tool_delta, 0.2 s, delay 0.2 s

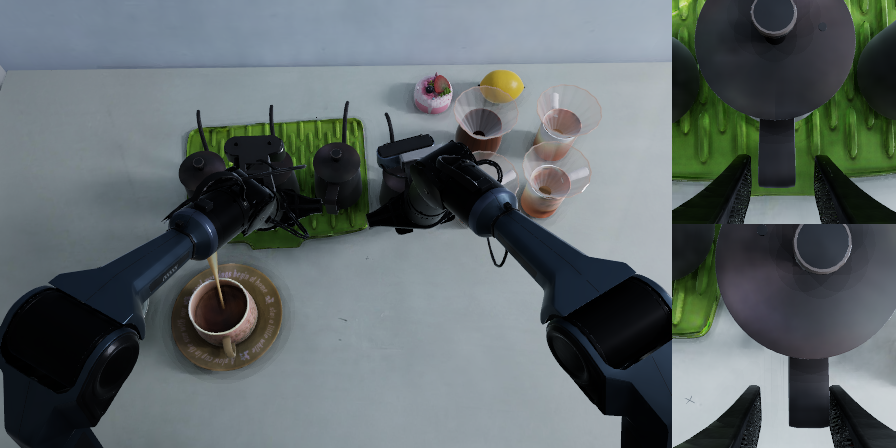R 87 796 403, -5 97 24, 97 -1 26, 36. L -134 784 416, -1 91 42, 100 0 1, 36. Camera 862, -4 90 44, 100 4 0

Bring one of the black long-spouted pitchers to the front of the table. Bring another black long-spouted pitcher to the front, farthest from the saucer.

R504502501501502501499 L502499505500500500501
